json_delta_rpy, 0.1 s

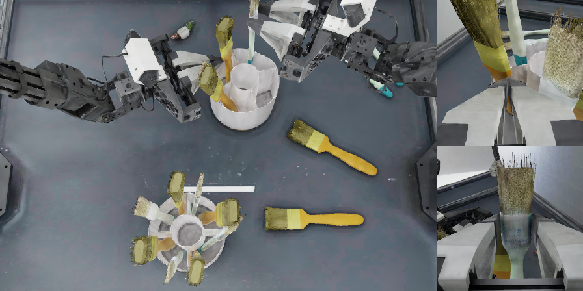R 236 -70 215, 40 91 -3, 90 -40 -15, 25. L 204 3 110, 41 -90 -12, -91 -42 1, 0. Camera -148 -4 822, 28 0 -96, -1 -100 0

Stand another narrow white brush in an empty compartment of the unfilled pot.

{"right": {"position": {"x": -0.3, "y": 0.8, "z": -10.5}, "grip": 0.00}}
